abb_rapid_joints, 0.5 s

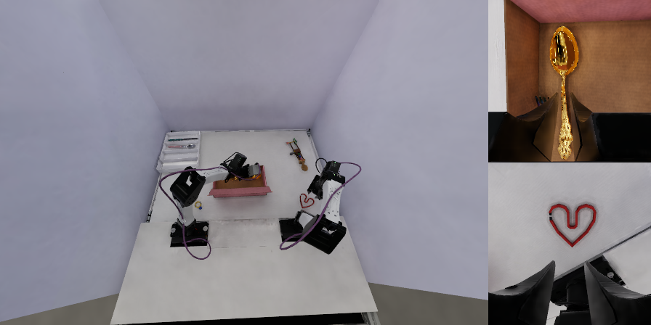R joints -30 59 48 -63 2 8, 147 -389 127, 23 -16 -96, -61 -79 -1, 36. L joints -44 108 65 -7 19 41, 310 -34 57, 23 -66 -72, -97 -7 -24, 14. Camera -167 16 957, 54 -3 -84, -3 -100 1
T_ROB_R: MoveAbsJ [-29.7,59.1,48.4,-63.4,1.9,7.7], vmax, fine, tool0;
T_ROB_R: g_MoveTo 35.8;
T_ROB_L: MoveAbsJ [-44.1,107.6,64.8,-6.6,19.2,40.6], vmax, fine, tool0;
T_ROB_L: g_MoveTo 13.9;

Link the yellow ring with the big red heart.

T_ROB_R: MoveAbsJ [-28.8,51.5,40.3,-55.9,3.5,8.5], vmax, fine, tool0;
T_ROB_R: g_MoveTo 35.9;
T_ROB_L: MoveAbsJ [-38.6,96.4,63.0,-19.1,16.6,31.1], vmax, fine, tool0;
T_ROB_L: g_MoveTo 13.3;
